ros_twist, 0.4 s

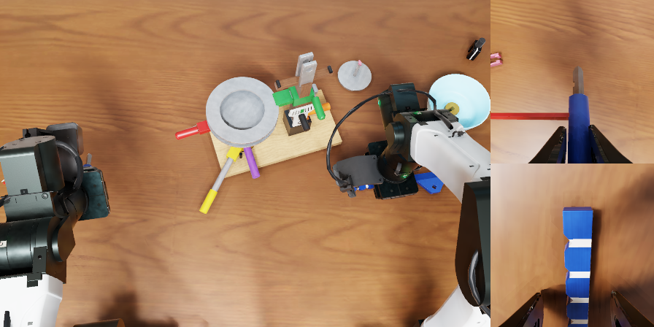R 309 -217 15, -1 -1 -100, 98 17 -1, 40. L 252 283 200, 56 8 -82, 14 -99 0, 14. Camera 35 35 898, 33 1 -94, 1 -100 0

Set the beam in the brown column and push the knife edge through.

right_twist: {linear: {x: 0.000, y: 0.000, z: 0.000}, angular: {x: 0.00, y: 0.00, z: 0.00}}
right_gripper: {position: 0.000}
left_twist: {linear: {x: 0.000, y: 0.000, z: 0.000}, angular: {x: 0.00, y: 0.00, z: 0.00}}
left_gripper: {position: 0.000}
